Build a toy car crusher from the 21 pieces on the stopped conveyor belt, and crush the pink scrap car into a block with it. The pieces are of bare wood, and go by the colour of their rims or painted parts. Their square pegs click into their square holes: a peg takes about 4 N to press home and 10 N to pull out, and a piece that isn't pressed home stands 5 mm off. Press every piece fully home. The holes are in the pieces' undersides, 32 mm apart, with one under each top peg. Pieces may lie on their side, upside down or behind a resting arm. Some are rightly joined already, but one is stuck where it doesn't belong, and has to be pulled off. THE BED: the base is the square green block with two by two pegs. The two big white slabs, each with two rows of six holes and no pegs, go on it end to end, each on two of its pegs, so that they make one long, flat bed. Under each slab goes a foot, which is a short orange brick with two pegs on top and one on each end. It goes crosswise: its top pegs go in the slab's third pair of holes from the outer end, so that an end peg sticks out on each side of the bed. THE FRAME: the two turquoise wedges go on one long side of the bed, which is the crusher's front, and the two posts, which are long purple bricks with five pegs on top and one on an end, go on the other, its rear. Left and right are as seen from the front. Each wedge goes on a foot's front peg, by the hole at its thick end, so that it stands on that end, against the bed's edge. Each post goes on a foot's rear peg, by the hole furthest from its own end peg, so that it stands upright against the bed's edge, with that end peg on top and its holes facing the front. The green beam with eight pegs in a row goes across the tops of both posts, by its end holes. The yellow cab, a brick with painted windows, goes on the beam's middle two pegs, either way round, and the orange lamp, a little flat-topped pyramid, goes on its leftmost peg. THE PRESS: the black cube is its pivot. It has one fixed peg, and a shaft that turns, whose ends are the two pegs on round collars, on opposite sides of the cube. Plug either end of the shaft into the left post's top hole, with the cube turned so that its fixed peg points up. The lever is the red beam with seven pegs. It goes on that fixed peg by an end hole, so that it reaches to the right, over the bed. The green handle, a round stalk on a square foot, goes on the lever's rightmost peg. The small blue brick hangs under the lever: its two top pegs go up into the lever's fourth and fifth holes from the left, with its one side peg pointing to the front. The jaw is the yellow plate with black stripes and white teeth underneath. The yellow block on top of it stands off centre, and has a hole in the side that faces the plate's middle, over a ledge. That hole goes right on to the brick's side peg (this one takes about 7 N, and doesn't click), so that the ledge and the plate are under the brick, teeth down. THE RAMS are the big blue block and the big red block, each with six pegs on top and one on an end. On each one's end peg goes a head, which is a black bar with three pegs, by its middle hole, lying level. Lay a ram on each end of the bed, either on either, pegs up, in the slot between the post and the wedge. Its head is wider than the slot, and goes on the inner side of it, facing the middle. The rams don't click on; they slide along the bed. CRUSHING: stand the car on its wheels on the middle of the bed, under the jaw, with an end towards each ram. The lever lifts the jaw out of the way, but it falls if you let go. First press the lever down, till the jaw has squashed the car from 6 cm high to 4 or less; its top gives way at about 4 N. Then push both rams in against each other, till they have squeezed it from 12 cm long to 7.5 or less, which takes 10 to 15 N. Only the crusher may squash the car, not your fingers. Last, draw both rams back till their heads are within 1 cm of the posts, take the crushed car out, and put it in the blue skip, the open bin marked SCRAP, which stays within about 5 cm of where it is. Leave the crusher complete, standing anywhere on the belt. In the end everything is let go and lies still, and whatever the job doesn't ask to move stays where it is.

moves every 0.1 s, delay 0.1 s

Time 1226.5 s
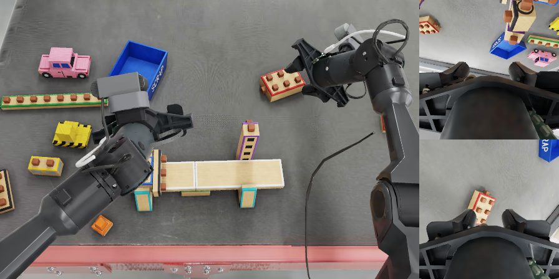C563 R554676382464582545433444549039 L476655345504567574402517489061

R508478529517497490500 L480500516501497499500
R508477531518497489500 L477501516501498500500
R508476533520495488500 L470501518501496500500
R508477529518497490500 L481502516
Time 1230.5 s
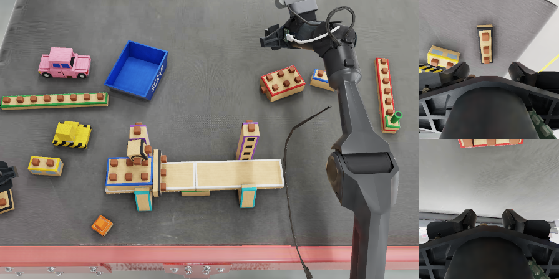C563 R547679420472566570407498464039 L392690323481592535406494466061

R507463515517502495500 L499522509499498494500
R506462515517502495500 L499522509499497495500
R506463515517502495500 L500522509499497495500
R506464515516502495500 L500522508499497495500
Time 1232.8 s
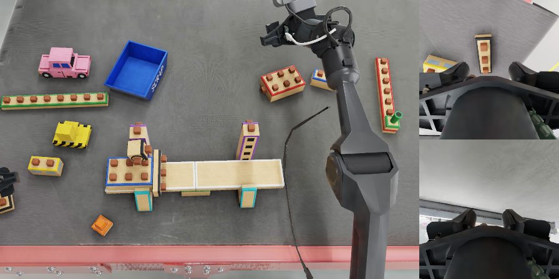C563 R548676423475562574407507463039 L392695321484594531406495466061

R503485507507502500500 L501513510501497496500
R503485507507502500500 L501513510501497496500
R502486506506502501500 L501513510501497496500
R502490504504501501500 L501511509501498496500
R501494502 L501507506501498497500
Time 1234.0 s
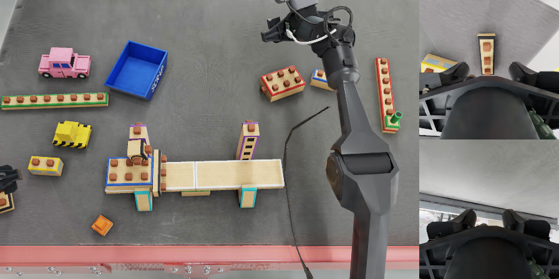C563 R548673424476558577407509464039 L392699324486594531406498465061

R501497501
R501497501
R501497501
R501497501
R501497501
R499512498496500501500
R497526495491499501500
R496535493488499502500
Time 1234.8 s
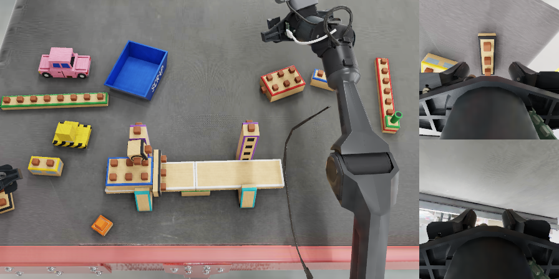C563 R548673424476559577407509464039 L392699324487594531407499464061

R496534494489499501500
R496533493489499502500
R496529493490499502500
R496527493491499502500
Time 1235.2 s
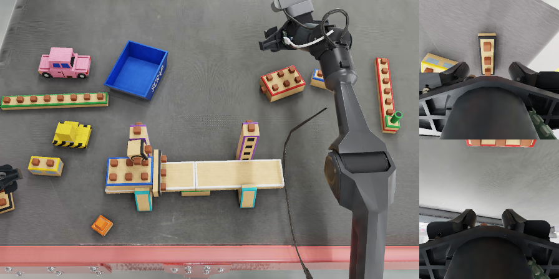C563 R547681422475566571408505462039 L392699324487594531407499464061

R496525493492499502500
R496524494492499502500
R496524493492499501500
R497523493492499501500
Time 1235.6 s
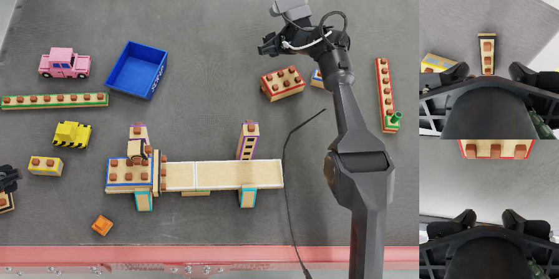C563 R547686420474570567408503461039 L392699324487594531407499464061

R497521494493499502500
R497522494492499502500
R497522494493499501500
R497518495494499501500
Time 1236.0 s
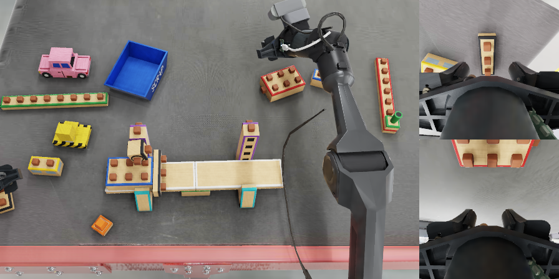C563 R546689419473572564408501460039 L392699324487594531407499464061

R498514496495500501500
R498513496495500501500
R498513496496500501500
R498512497496500501500
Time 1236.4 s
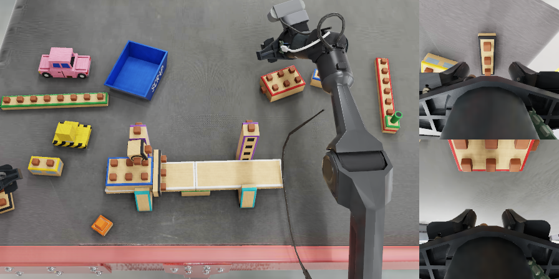C563 R546689419473573563408500461039 L392699324487594531407499464061

R498512497496500501500
R498510497497500501500
R498511497497499501500
R498511497497499501500
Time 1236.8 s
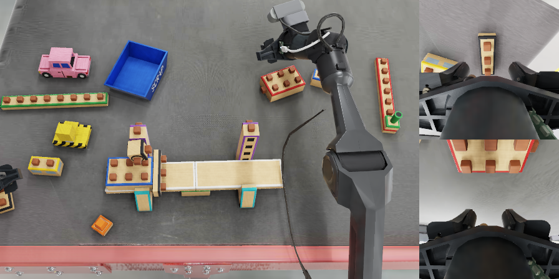C563 R546690419473573563408500461039 L392699324487594531407499464061

R498509498497500501500
R499508498497500501500
R499508498497500501500
R499508498
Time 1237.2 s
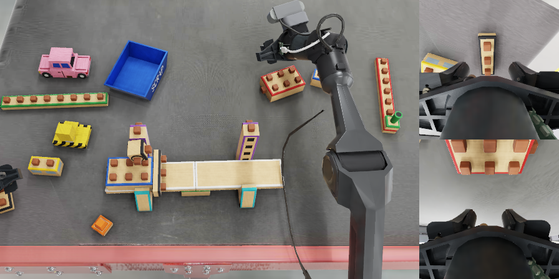C563 R546690419473573563408500460039 L392699324487594531407499464061

R499509498497500501500
R499510497497500501500
R499510497497500501500
R499510497497500501500
R499508498497500501500
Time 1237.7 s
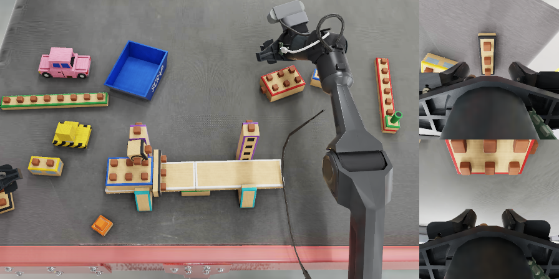C563 R546690419473573563408500461039 L392699324487594531407499464061

R499507498
R499507498
R499508498497500501500
R499508498497500501500
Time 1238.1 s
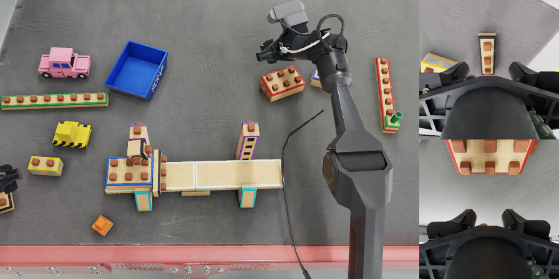C563 R546690419473573563408500461039 L392699324487594531407499464061

R499508497497500501500
R499509497497500501500
R499509497497500501500
R499509497497500501500
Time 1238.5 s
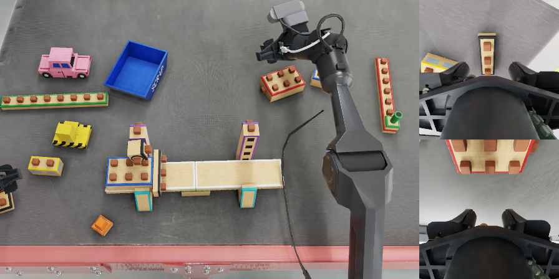C563 R546690419473573563408500461039 L392699324487594531407499464061

R499509497497500501500
R499508498497500501500
R499508498
R499507498
R499508498497500501500
R499508498497500501500
R499509497497500501500
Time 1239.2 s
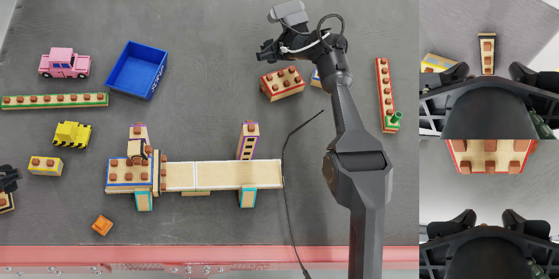C563 R546690419473573563408500461039 L392699324487594531407499464061

R499510497497500501500
R499510497497500501500
R499509497497500501500
R499507498
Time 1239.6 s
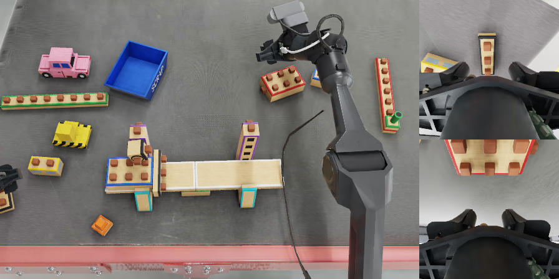C563 R546691419473573563408500461039 L392699324487594531407499464061

R499507498
R499507498
R499507498
R499506498
R499507498
R499507498
R499507498
R499507498
R499507498
R499506498
R499506498
R499513498496500500500 L499511501
R499520498495500499500 L499522502
R500529497493500498500 L499527502
R500535496491499497500 L500527502
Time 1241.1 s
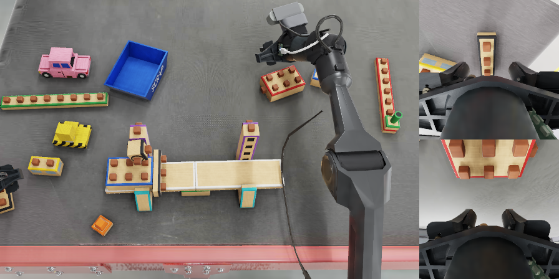C563 R546694418473575561408499461039 L391703325486594532407499464061

R500534495491499497500 L500522503500501500500
R500532494491499497500 L500518503
R500526494493500497500 L501514502
R500522494494500497500 L501511500
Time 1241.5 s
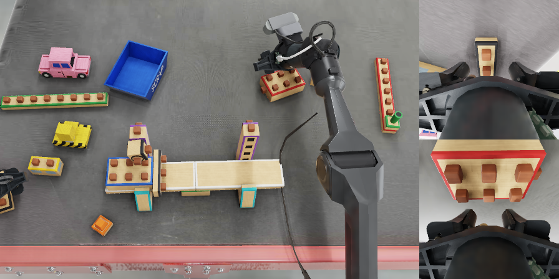C563 R546703417475580555408498461039 L391709327486594532407499463061

R501518495495500498500 L501507499
R501517495495499498500 L502504498
R507517488494505498500 L502503497
R514516481494512498500 L502503497
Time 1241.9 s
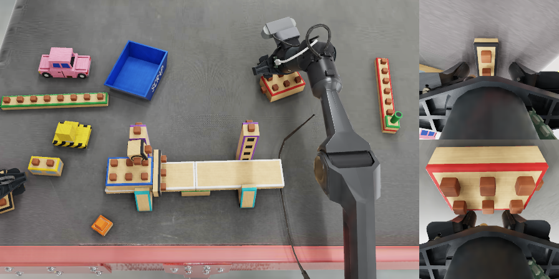C563 R547707417476581553408498461039 L391711327486594532407499463061

R517511479496517498500 L502502497
R519512479496519499500 L502502497
R519514478496519499500 L502502496
R518516477495519499500 L502502496
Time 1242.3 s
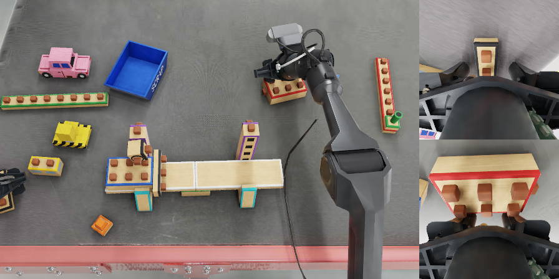C563 R551706412486581557402499478039 L391711327486594533407499463061

R517518475495519498500 L502502496
R517520474494519498500 L502502497
R517522472494520498500 L502502497
R517523471493520498500 L502502497
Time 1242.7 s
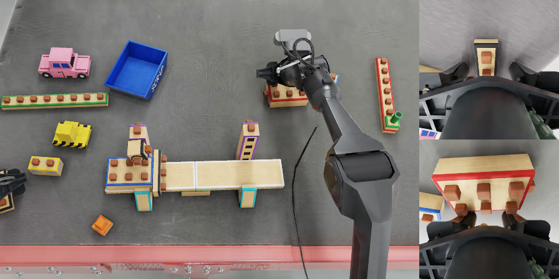C563 R555704407498580560400498499039 L391711327486594532407499463061

R516523470493520497500 L502501497
R515524469492520497500 L502501498
R514524468492520496500 L501501498
R514525466492521496500 L501500498
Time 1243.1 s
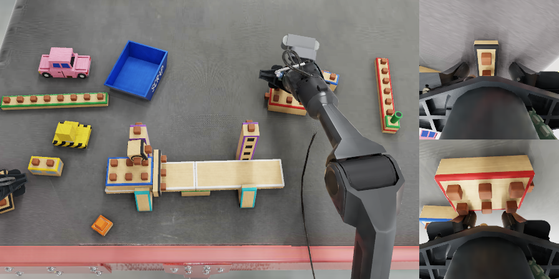C563 R558704402510580560402496520039 L391711327486594532407499464061

R513525465492521496500 L501500499
R513524464491521495500 L501501498
R512524463491521495500 L501500498
R512524463491521494500 L501500498
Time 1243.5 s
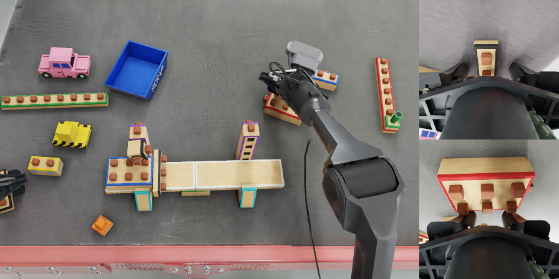C563 R559703395520580557409494541039 L391711327487594532407499464061

R514519473492515493500 L501501498
R516516483492509492500 L501501498
R517507488492504492500 L501500498
R517499490492503492500 L501500498
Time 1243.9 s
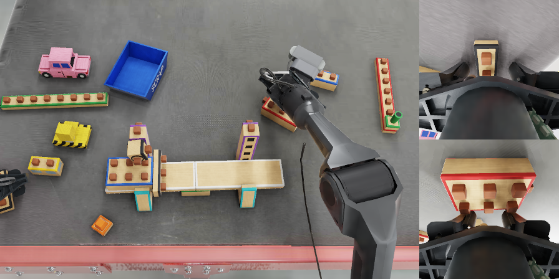C563 R560703391527581553415493553039 L391711327487594532407499464061

R516499491493502492500 L501500498
R515495493494501492500 L501500498
R515493493495501492500 L501501498
R514490494495501492500 L501500499
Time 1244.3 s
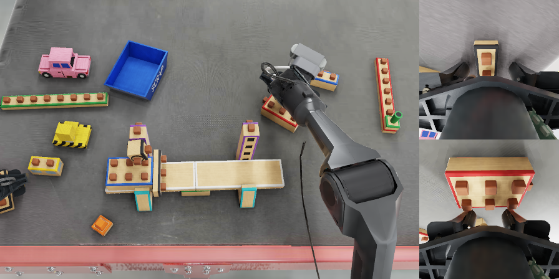C563 R560701390527582550416494554039 L391711326487594532407499464061

R514491494495501492500 L501500499
R514494493495500492500
R514496493496500492500
R514496493496501492500
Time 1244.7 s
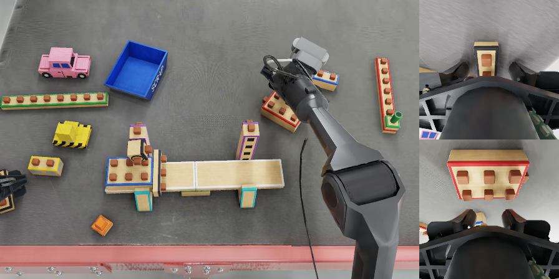C563 R560697390527582550416494554039 L391711326487594532407499464061

R514495494496501492500
R515498494495501492500
R514501494495501492500
R514503494495501492500
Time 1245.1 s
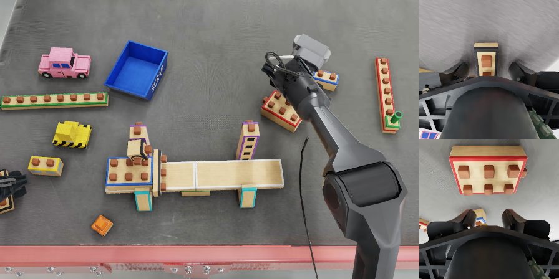C563 R560694390527582550416494554039 L391712326487594532407499464061

R514504494495500492500
R514504495496500492500
R514504495496500492500
R514505495496501492500
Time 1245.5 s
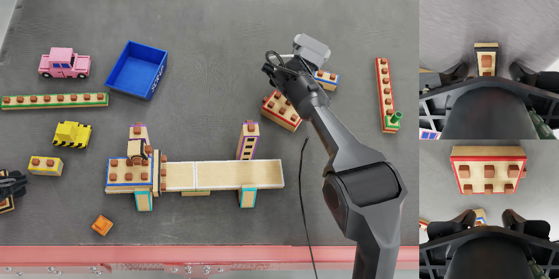C563 R560694390527582550416494554039 L391712326487594532407499464061

R514505495496501492500
R514505495496501492500
R514505495496501492500
R514505495496501492500
R512505496496500492500
R509505497497500494500
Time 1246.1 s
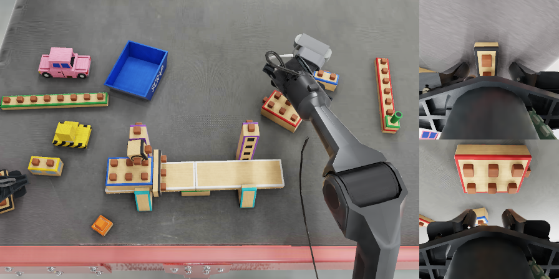C563 R561694389529582549416497555039 L391711326487594532407499464061

R505505498498500497500
R504505499498500498500
R503506499
R503506499498500498500
R503505499
R503506499
R503506499498500498500
R503505499
R503505499
R503506499
R504499495499501500540 L500500500500500500460
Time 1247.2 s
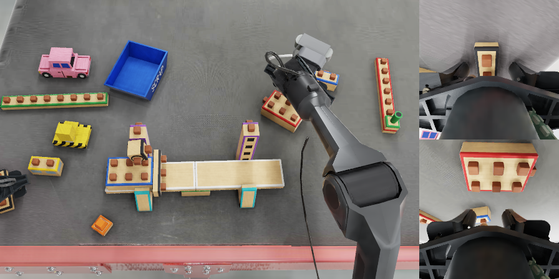C563 R562694389531582549416499555039 L391711326487594532407499464061

R505492492500503502540 L500500500500500500460
R507486487502506505532 L500500500500500500460
R509482483502509509512 L500500500500500500470
R509484482502512512500 L500500500500500500470
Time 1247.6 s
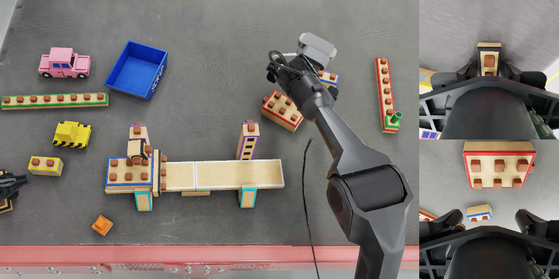C563 R563690387530582549418496557083 L391711326487594532407499464031

R508487481502514515500 L500500500500500500470
R506492482502515516500
R505495483501516517500
R503498485500516518500
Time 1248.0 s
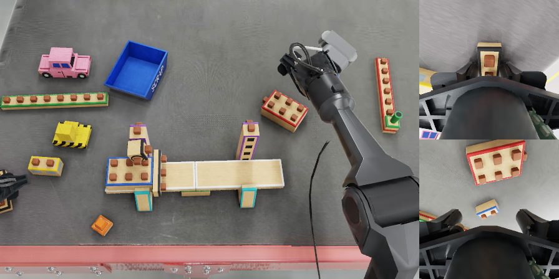C563 R565684382524584548430481568084 L391711326487594532407499464031

R502501486500515518500
R501503487499515518500
R500504488499515518500
R498505490499515518500
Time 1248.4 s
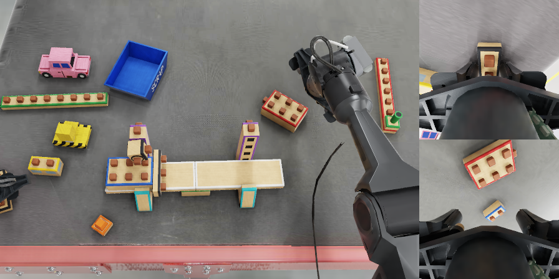C563 R566681378516588546448468579084 L391711326487594532407499464031

R497506490499515519500
R496507491498515519500
R495508492497515519500
R494509493497515520500
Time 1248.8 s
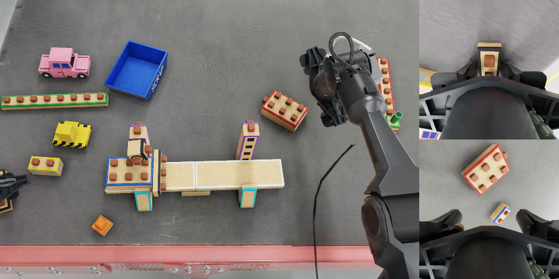C563 R566681375507590543469461587084 L391711326487594532407499464031

R493509494497515520500
R492510495497515520500
R491510495496515521500
R490511495495515521500
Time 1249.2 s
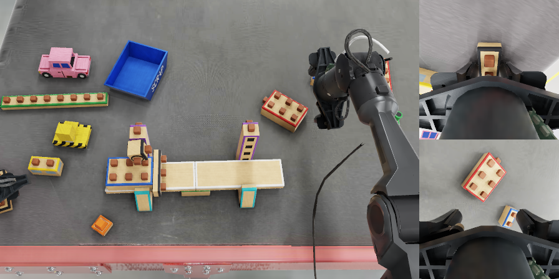C563 R565682373498591541492459591084 L391711326487594532407499464031

R489512496495516521500
R489513497494516521500
R489515498494515522500
R489517499493515522500
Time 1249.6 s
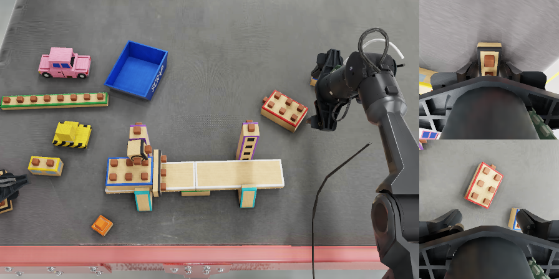C563 R563682372488591539515463592084 L391711326487594532407499464031

R489520500492515522500
R488523501490515522500
R488525502490515522500
R489528504489515522500
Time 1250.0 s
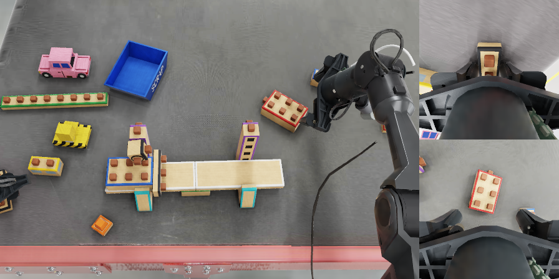C563 R562686372477591535538475589084 L391711326487594532407499464031

R489527506490513521500
R490522505492510517500
R490519505493507514500
R490515504495505511500
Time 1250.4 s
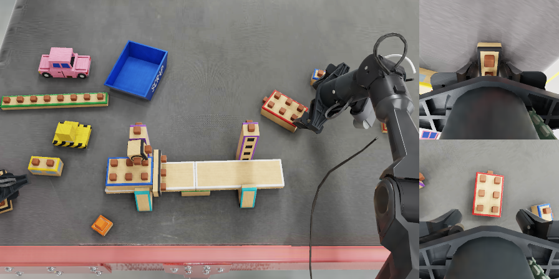C563 R561691373470590532550486586084 L391711326487594532407499464031

R490515504495505511500
R490515503495504510500
R491515504495504510500
R490514504495504510500
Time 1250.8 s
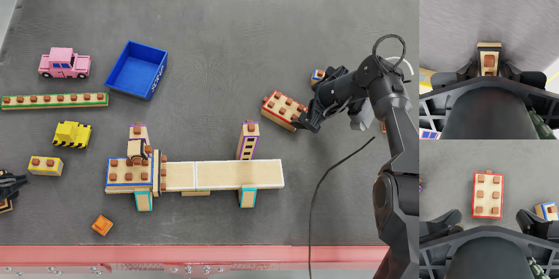C563 R561694374468590530553491584084 L391711326487594532407499464031

R490513503495504510500
R490510501496503509500
R490507500497502508500
R490506499497502508500
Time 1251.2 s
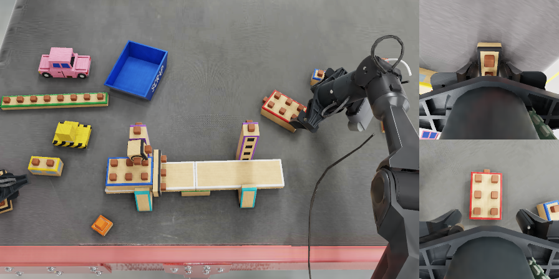C563 R561696375467590529555493583084 L391711326487594532407499464031

R490505499497502508500
R490505499497502508500
R490506499497502508500
R490506499497502508500
R490506499497501507500
R490506499497501507500
R490506499497501507500
R490505499497501507500
R490506499497501507500
R491505499498501506500
R492503499498501506500
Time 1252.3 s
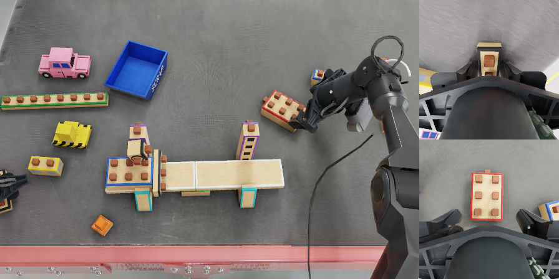C563 R560697375466589529556495583084 L391711326487594532407499464031

R492503499498501506500
R493503499498501506500
R493503499498501505500
R493503499498501505500
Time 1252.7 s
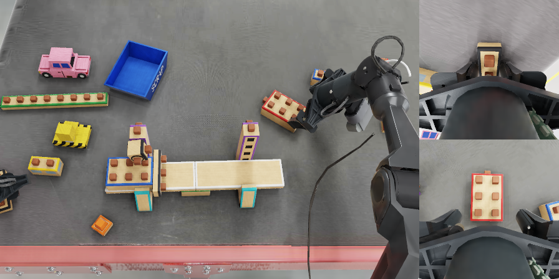C563 R560697375465589529556495583084 L391711326487594532407499464031

R493503499498501505500
R493503499498501505500
R493503499498501505500
R493503499498501505500
R494503499498501504500
R495502499499501503500
R498501499
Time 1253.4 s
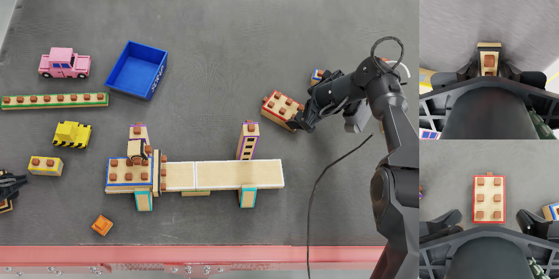C563 R559697375463589528557498582084 L391711326487594532407499464031

hold
hold
hold
hold
hold
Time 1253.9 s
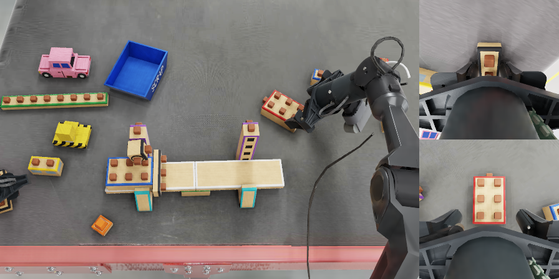C563 R558697375462588528557499582084 L391711326487594532407499464031

hold
hold
hold
hold
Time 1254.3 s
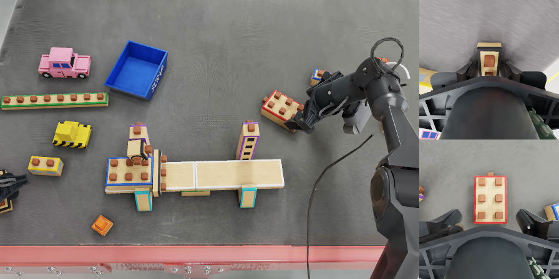C563 R558698374462588527557499582084 L391711326487594532407499464031

hold
R500501501
R500503501
R499512502500499500500
R497519503
R497518503
R496518503
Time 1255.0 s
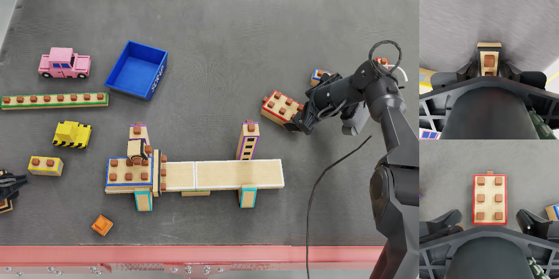C563 R558701375462588528557499582084 L391711326487594532407499464031

R494516503
R494515503
R495511502
R494509502
